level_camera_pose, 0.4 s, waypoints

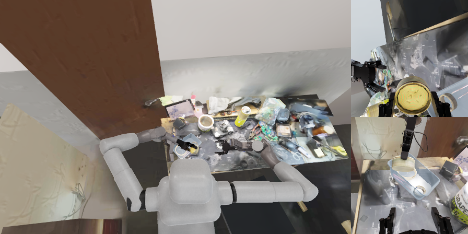R 248 1197 428, -87 47 15, 9 -15 99, 64. L 85 1205 423, 82 53 -20, -53 84 6, 63. Camera 1344, -2 87 48, 100 2 0
R562799357413547515509485599064 L521801356582553480447584506063

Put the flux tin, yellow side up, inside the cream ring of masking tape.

R568799362427566514509490599060 L517802358568571482428570505056
